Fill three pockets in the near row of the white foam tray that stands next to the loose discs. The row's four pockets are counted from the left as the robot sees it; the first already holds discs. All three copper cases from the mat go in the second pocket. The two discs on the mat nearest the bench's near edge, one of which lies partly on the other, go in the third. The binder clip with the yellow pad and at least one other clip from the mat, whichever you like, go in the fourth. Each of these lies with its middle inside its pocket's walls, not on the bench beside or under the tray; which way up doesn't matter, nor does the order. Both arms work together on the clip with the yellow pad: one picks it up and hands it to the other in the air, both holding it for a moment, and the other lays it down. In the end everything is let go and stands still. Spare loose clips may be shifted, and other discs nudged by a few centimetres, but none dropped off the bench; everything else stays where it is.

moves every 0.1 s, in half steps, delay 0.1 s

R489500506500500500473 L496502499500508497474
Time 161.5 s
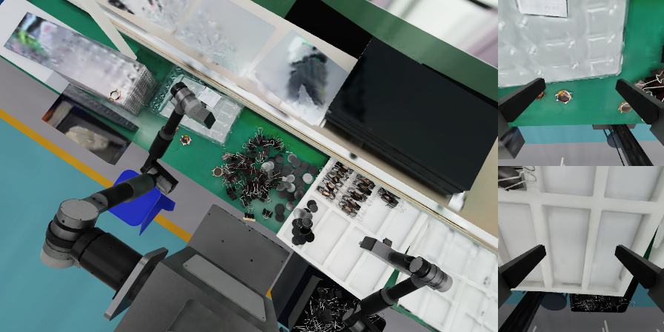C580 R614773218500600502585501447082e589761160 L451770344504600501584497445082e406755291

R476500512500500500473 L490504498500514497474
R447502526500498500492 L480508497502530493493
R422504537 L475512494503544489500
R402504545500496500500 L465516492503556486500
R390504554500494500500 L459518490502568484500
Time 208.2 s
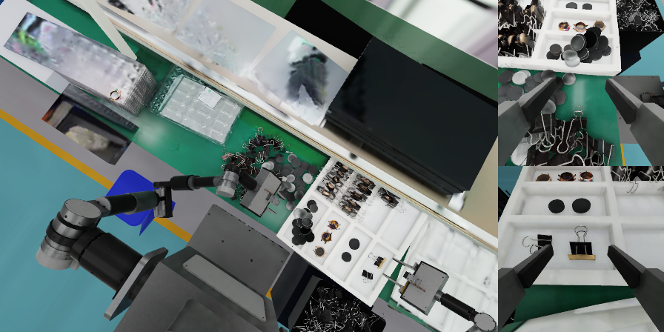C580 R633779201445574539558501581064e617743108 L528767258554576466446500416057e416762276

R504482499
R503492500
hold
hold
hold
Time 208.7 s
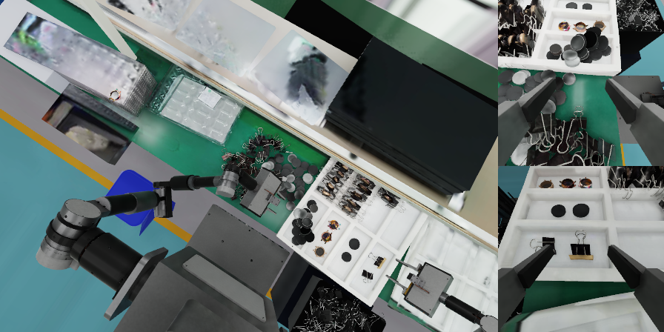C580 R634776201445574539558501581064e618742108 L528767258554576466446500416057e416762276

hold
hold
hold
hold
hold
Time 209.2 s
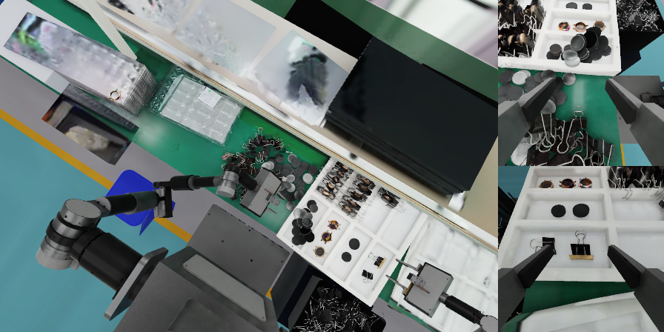C580 R634776201445574539558501581064e618742108 L528767258554576466446500416057e416762276

hold
hold
hold
hold
hold
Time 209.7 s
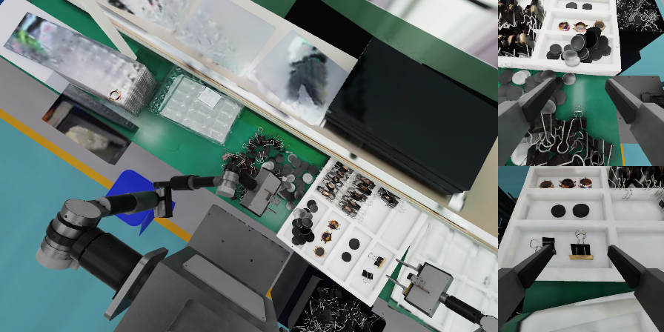C580 R634776201445574539558501581064e618742108 L528767258554576466446500416057e416762276

done
